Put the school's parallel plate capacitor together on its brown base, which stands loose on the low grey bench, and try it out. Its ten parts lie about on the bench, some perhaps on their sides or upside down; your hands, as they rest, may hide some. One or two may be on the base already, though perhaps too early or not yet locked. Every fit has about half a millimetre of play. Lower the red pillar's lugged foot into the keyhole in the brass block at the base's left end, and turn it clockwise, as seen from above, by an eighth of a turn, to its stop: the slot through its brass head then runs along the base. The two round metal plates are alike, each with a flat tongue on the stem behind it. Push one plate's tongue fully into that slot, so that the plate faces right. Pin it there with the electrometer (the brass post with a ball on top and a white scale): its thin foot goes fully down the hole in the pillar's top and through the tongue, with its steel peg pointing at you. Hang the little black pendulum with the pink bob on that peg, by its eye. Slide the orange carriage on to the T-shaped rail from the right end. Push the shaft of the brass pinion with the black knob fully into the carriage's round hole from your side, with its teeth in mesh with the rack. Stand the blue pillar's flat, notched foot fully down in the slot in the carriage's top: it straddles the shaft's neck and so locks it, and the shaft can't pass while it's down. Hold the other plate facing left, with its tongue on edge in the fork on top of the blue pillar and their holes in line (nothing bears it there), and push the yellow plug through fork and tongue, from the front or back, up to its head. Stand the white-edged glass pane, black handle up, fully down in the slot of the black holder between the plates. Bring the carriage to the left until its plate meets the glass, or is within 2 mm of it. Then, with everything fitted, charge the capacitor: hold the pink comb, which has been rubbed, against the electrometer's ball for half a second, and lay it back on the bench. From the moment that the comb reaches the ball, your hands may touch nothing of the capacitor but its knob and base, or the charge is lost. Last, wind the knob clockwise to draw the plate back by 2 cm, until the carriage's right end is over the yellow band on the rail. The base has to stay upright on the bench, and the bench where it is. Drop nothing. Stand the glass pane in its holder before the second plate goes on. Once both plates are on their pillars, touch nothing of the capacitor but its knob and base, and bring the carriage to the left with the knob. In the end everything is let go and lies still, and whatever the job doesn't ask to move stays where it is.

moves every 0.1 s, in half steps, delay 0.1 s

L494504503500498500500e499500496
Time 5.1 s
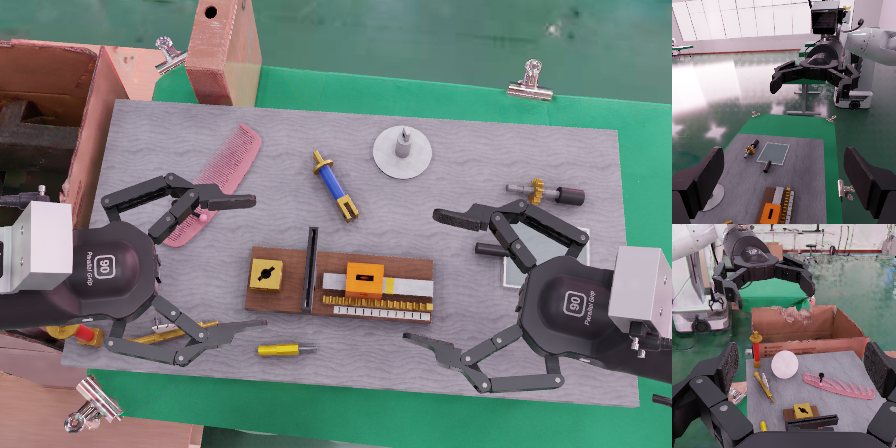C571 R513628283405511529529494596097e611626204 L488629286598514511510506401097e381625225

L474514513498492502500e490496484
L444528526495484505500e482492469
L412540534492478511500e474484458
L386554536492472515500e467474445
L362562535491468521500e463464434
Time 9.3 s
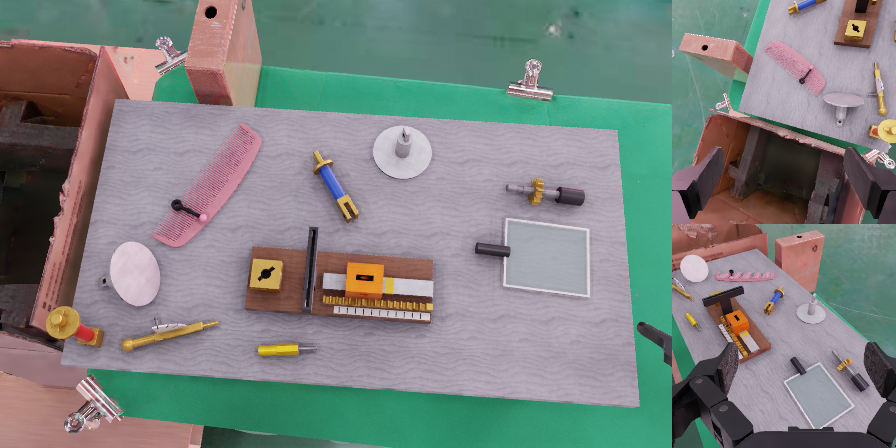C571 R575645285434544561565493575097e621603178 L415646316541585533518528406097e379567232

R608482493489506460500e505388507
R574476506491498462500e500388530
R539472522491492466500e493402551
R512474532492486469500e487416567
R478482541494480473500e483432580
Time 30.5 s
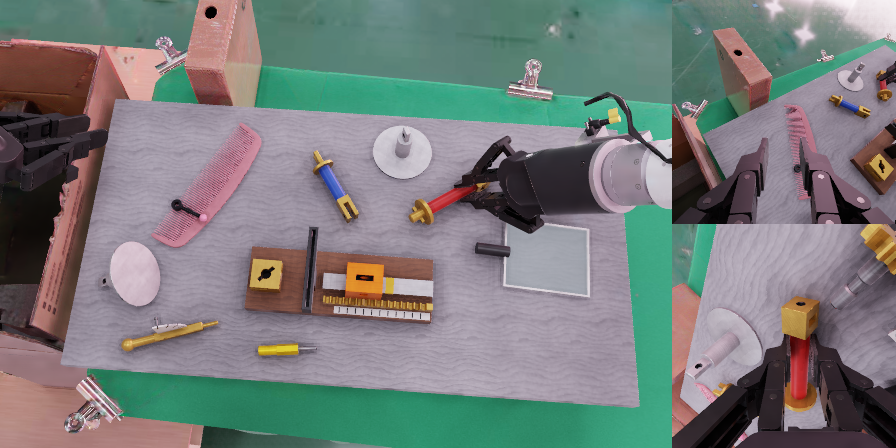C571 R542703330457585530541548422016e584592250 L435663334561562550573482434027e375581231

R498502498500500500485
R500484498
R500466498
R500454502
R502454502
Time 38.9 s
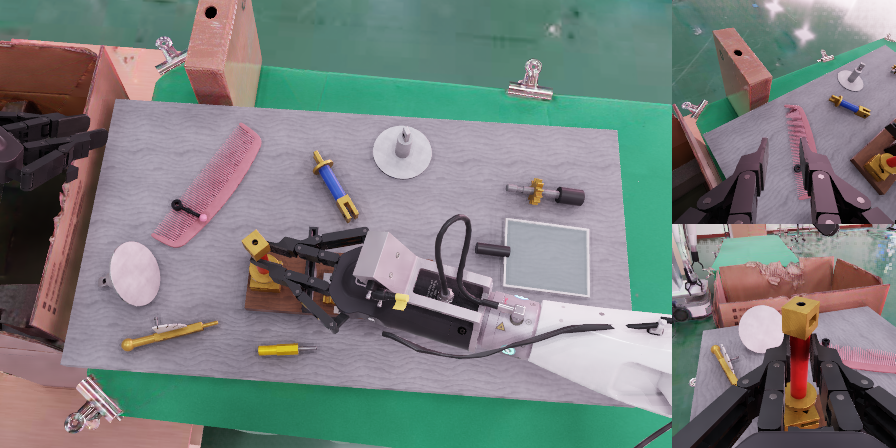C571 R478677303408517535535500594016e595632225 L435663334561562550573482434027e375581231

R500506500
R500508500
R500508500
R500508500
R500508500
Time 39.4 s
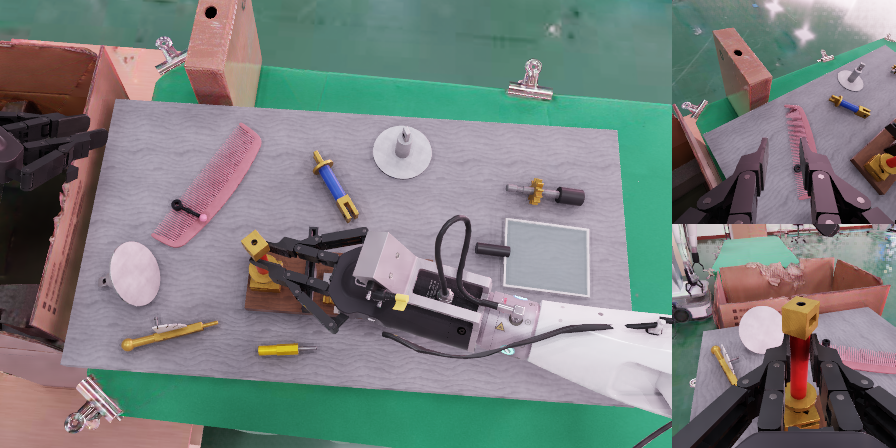C571 R478677303408517535535500594016e595633225 L435663334561562550573482434027e375581231

R500508500
R500508500
R502508500
R502506500
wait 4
R500502500
R500508500
R500514500
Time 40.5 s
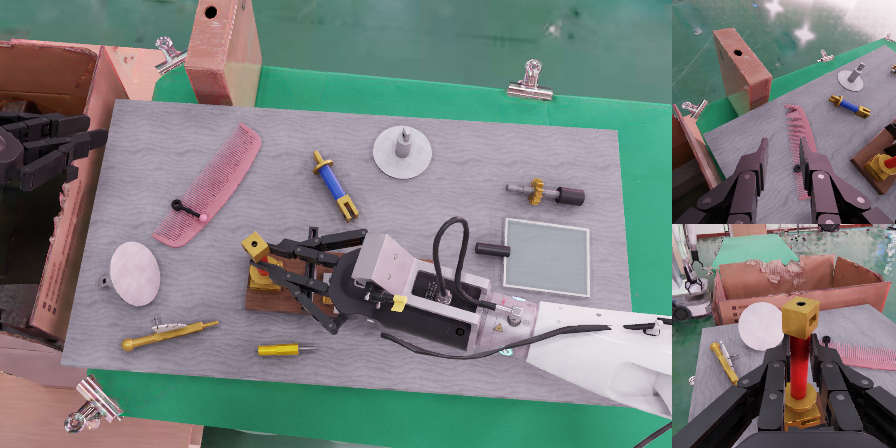C571 R478679303408518535535500594016e594633225 L435663334561562550573482434027e375581231

R500514502
R498512502
R498510502
R500508502
R500506502
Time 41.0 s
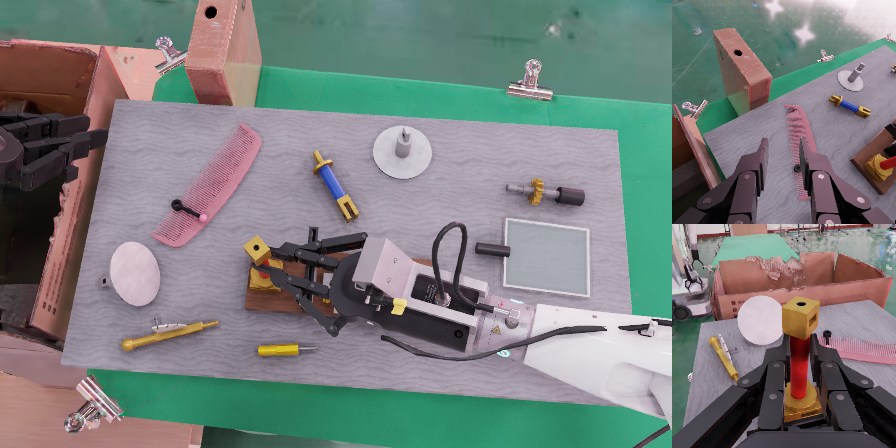C571 R478681303408517534535500594016e592635225 L435663334561562550573482434027e375581231

R500506502
R500506502
R500506502
R500506502
R500506502
R500506502
R500506502
R500506500
R500506500
R502506500
R502506500
R500506502
R500504502
R502504502
R504504501
R504504501
R502504498
R500504498
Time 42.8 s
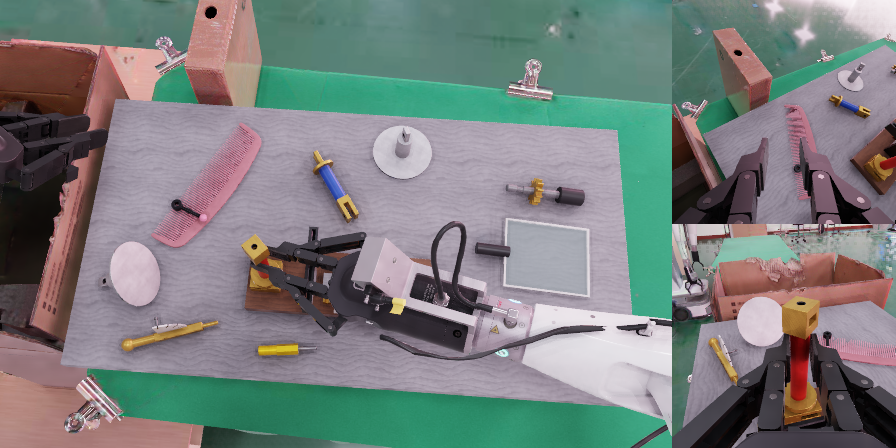C571 R478681303408517535535500594016e592635225 L435663334561562550573482434027e375581231

R500504498
R500504500
R500504502
R502504502
R502504500
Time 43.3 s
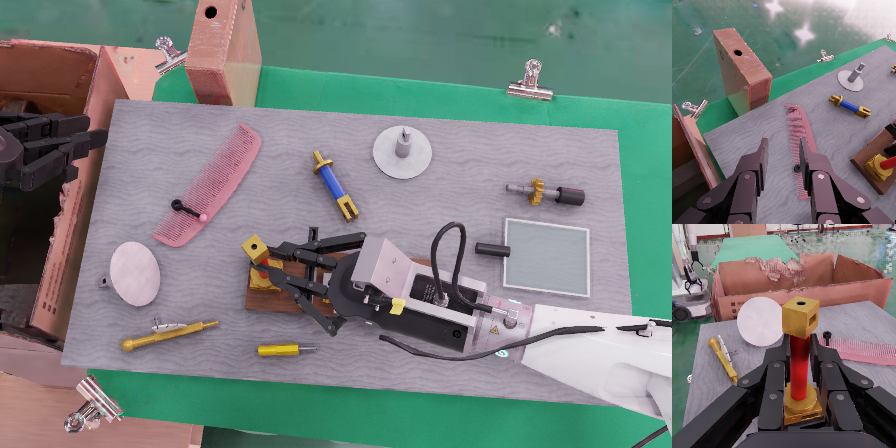C571 R478681303408517535535500594016e592635225 L435663334561562550573482434027e375581231

R502506500
R502508500
R502508500
R502508500
R502508500
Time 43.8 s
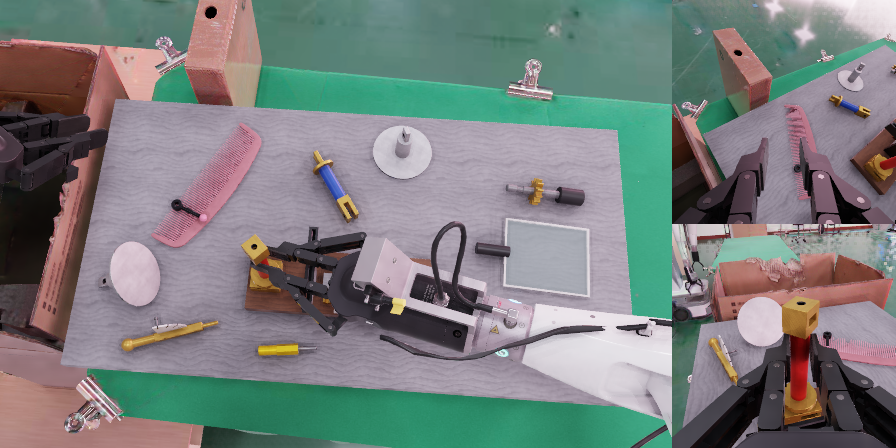C571 R478681303408517534535500594016e592635225 L435663334561562550573482434027e375581231

R502508500
R502508500
R502508500
R502508500
R502508500
R502508500
R502508500
R502508500
R502508500
R502508500
R500506502
R499504504
R502504502
R504504503
R504504499
R503504496
R500504498
R498504500
R498504502
R499504504
R500504502
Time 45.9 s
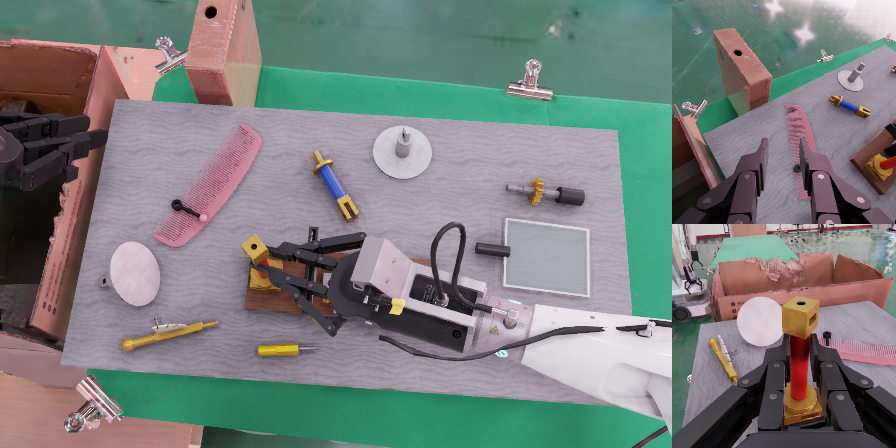C571 R478681303408517535535500594016e592635225 L435663334561562550573482434027e375581231

R502504500
R502508500
R502510500
R502510500
R502510500
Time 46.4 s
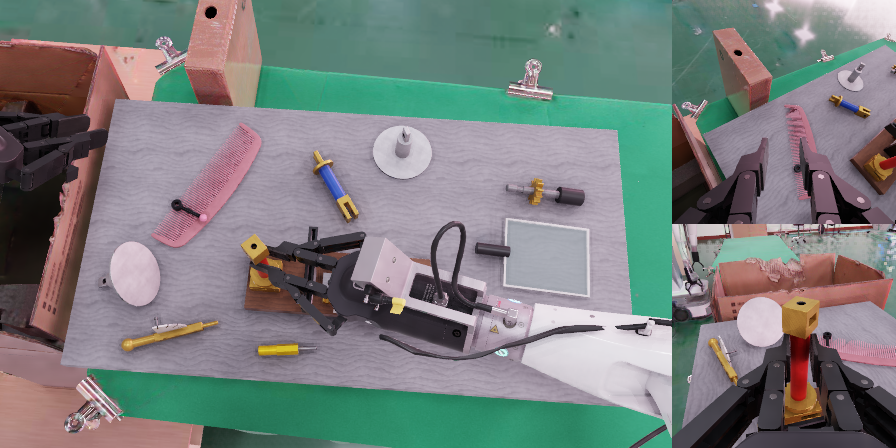C571 R478681303408516534535500594016e592635225 L435663334561562550573482434027e375581231

R502510500
R502510500
R502510500
R502510500
R502510500
R502510500
R502510500
R502510500
R502510500
R502510500
R502510500
R500506502
R499504506
R503504505
R506504503
R506504499
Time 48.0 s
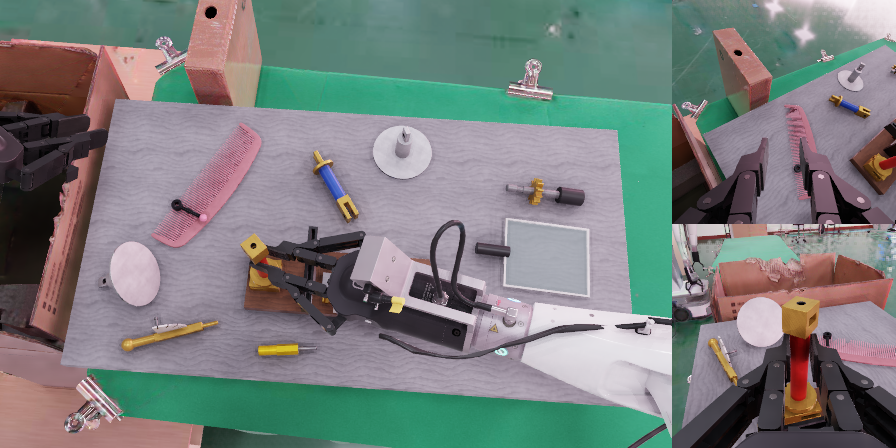C571 R478681303408517534535500594016e592635226 L435663334561562550573482434027e375581231

R505504497
R500504498
R498504500
R498504502
R499504504
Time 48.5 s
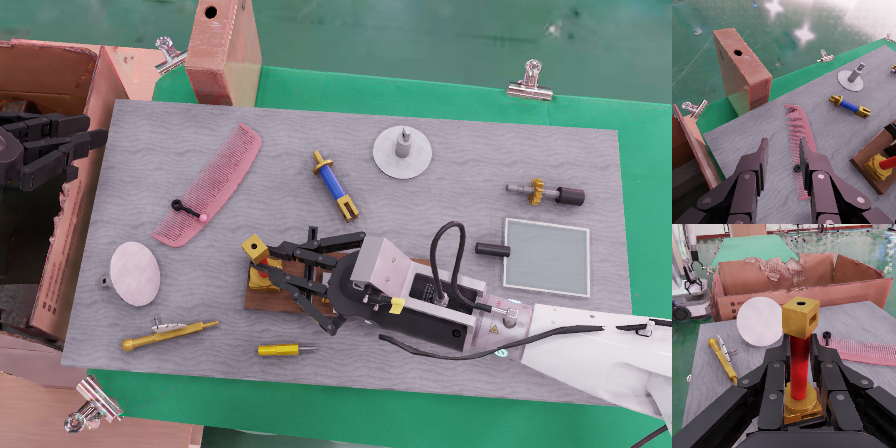C571 R478681303408517535535500594016e592635225 L435663334561562550573482434027e375581231

R502504502
R502504500
R502508500
R502512500
R502510500
R502510500
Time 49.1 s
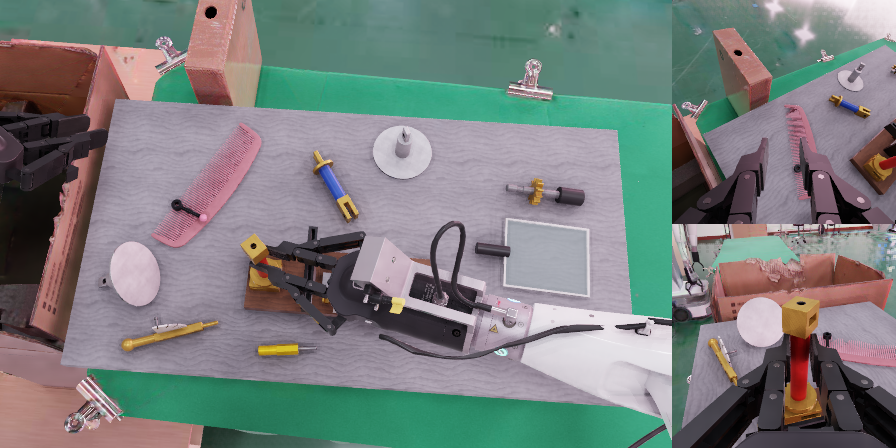C571 R478681303408516534535500594016e592635226 L435663334561562550573482434027e375581231

R502510500
R502510500
R502510500
R502510500
R502510500
R502510500
R502510500
R502510500
R502510500
R502510500
R502510500
R502510500499500496521
R502510500499500496521
R502506500500500498517
R496490497
R496492497
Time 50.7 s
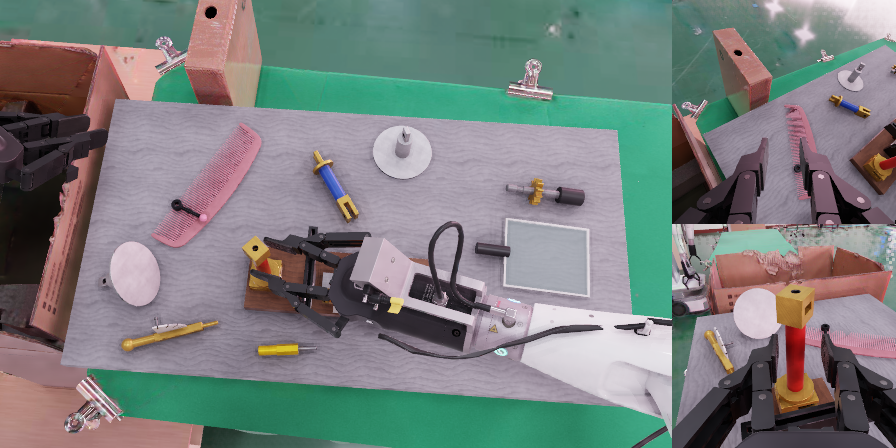C571 R478684304408519535536500593035e592635226 L435663334561562550573482434027e375581231

R496494497
hold
hold
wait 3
R515492496 L525504481492502511515
R528482490 L547506464487506520515
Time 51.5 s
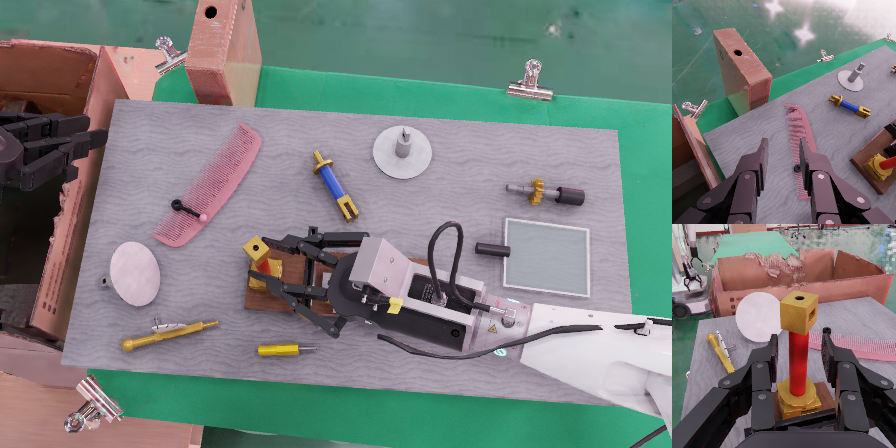C571 R478682303408518535535500594035e592635225 L435664333560563549574481435030e376579232

R525482491 L550492473493510519510
R524482489 L544492476494508517500
R526480487 L551500465489508521500
R526482489 L551498469491510519500
R540480487 L548496472491512519500
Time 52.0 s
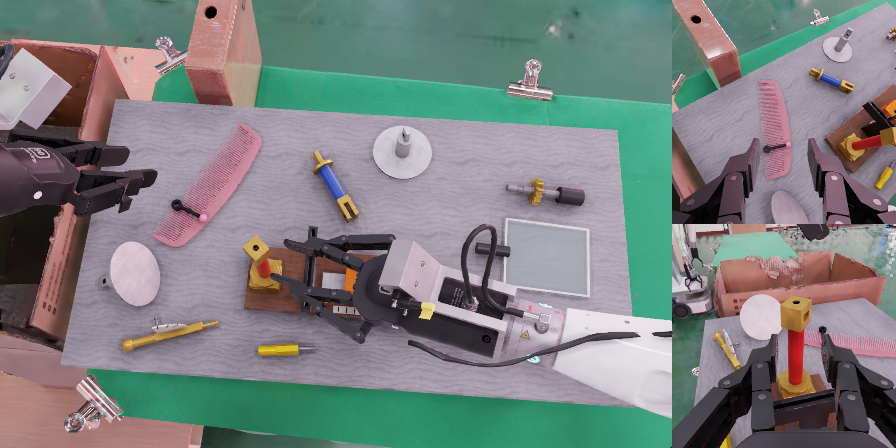C571 R485678301408518535535500594035e599631222 L448665324551577538573485433042e383565235

R559476484500502500500 L545502468487510518500
R560478486 L547502466488510516500
R560478486500502498500 L543504466487510518500
R565480485 L545504464487508520500
R562480487500502498500 L545502470489508521500
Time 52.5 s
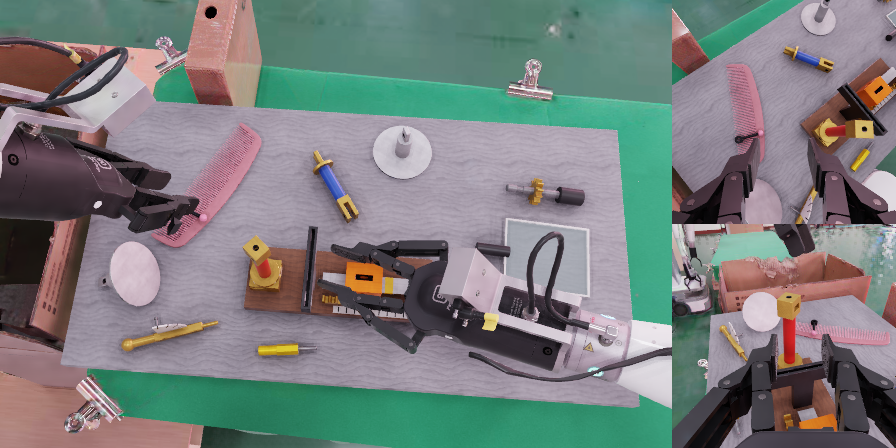C571 R499673297409519536537500593035e606625216 L460666315541588525570488430042e398552244

R562482487 L545502468491508521500
R564478487500504500500 L545504466491506523500
R564480489 L545502464493506523500
R563480485500502498500 L545502466493506523500
R565480485 L543504466493506523500
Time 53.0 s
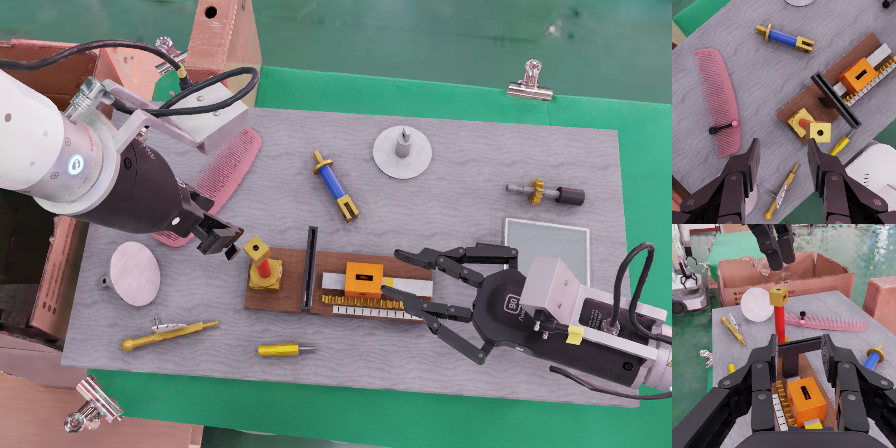C571 R516668294410520538539499592035e612619210 L471667307524596516569495428042e421542249

R560482488500502498500 L541504467493506521500
R535490493 L527502478496504514500
R527492494 L511502491
R529490492
R531492494500502500500
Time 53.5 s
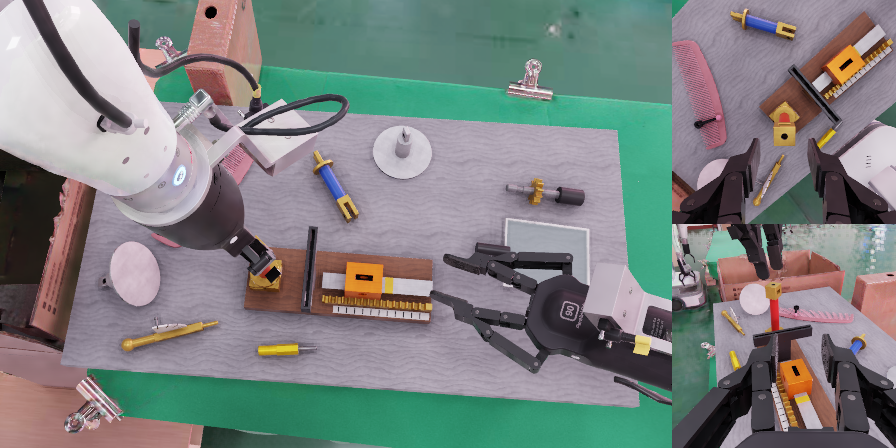C571 R527664292410521539540499592035e614616208 L477667302513598512567500426042e438539251

R525492495
R519494495
R515496494
R515496496
R514494498
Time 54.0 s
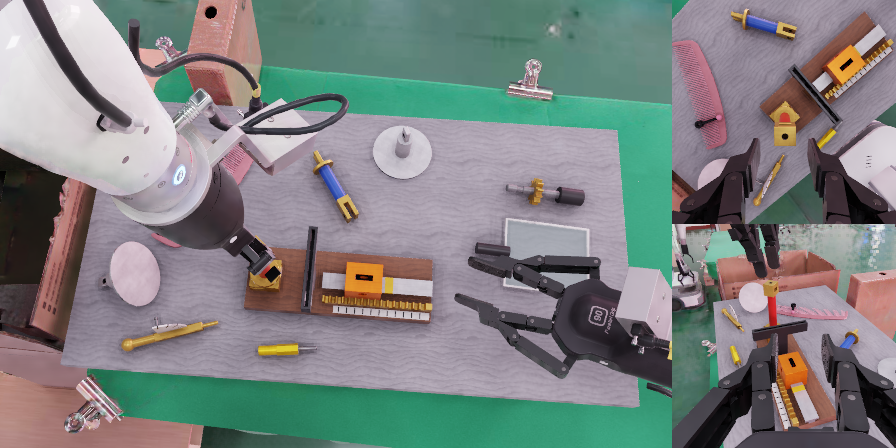C571 R533663290411521540541499591035e615615207 L477667302513598512567500426042e438539251

R514494498
R511498495500502498500
R505500497e505494493
hold
hold
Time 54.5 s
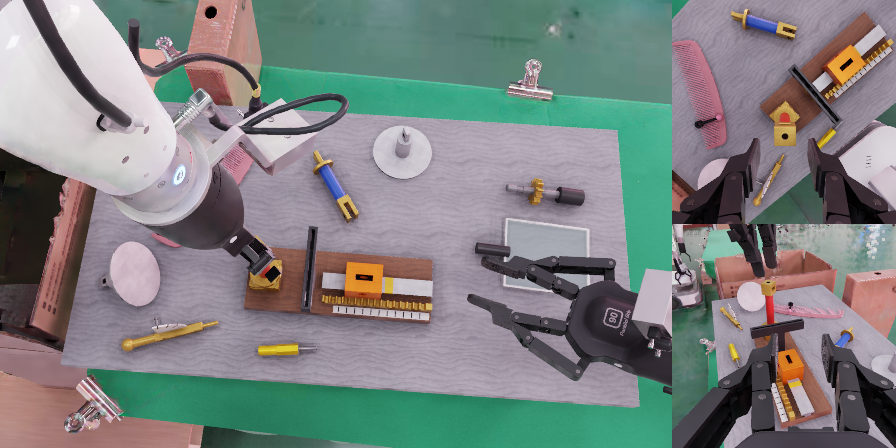C571 R535662290411522541542499591035e616613206 L477667302513598512567500426042e438540251

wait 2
L502518500
L504532503
L502532500
L502526502
L502522502
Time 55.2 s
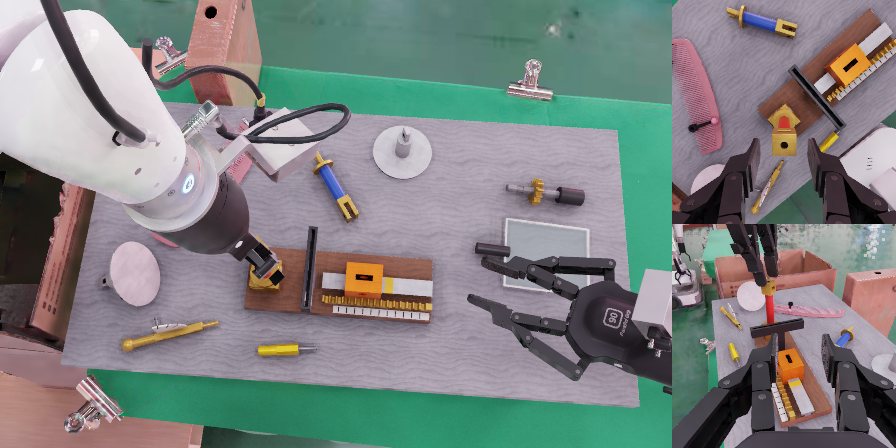C571 R535662290411522541542499591035e616613206 L478672303513598512568500426042e438541253

L500520500
L500518500
L500514500
L502514502
L502516502
